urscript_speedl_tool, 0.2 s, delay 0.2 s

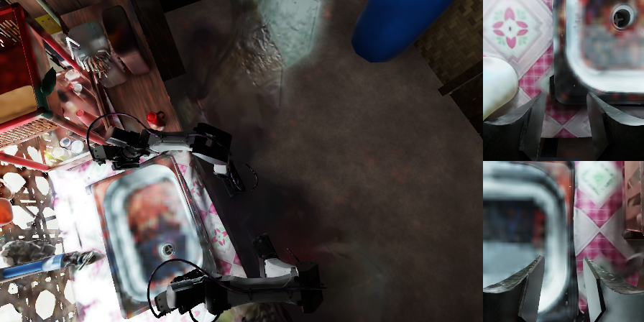R -473 903 218, -74 60 -29, -40 -5 91, 44. L -170 885 -225, -53 80 -28, -40 5 91, 47. Camera 1054, 0 97 25, 100 0 0

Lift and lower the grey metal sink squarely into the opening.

halt
